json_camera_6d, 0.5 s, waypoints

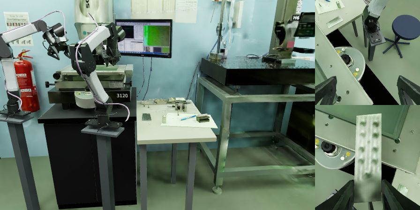R -283 -242 1298, -23 59 77, 89 -19 41, 33. L -555 -283 1296, 60 78 -16, -55 25 -79, 74. Camera 515, 1 -95 -32
{"right": {"position": [-0.283, -0.242, 1.298], "rotation": [-0.389, -0.782, 0.487, 0.892, -0.186, 0.413], "gripper": 0.033}, "left": {"position": [-0.555, -0.283, 1.296], "rotation": [0.581, -0.565, -0.585, -0.552, 0.255, -0.794], "gripper": 0.074}}

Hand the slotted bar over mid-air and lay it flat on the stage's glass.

{"right": {"position": [-0.397, -0.238, 1.248], "rotation": [-0.607, -0.739, 0.293, 0.657, -0.259, 0.709], "gripper": 0.000}, "left": {"position": [-0.555, -0.283, 1.295], "rotation": [0.582, -0.565, -0.584, -0.551, 0.253, -0.795], "gripper": 0.074}}
